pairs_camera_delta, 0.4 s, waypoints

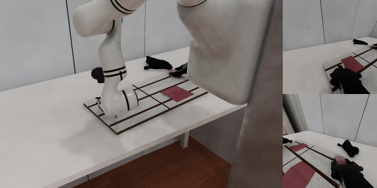R 163 -103 1258, -80 29 53, 37 -47 81, 48. L -130 20 1017, -25 1 97, 96 -8 25, 0. Camera 576, 1 -86 -51

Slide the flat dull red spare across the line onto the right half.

R: position x=+0 y=+0 z=+0 rotation rx=+0.1 ry=+0.0 rz=-0.1 grip=-7 | L: position x=+6 y=+10 z=+8 rotation rx=-0.1 ry=+0.0 rz=-0.1
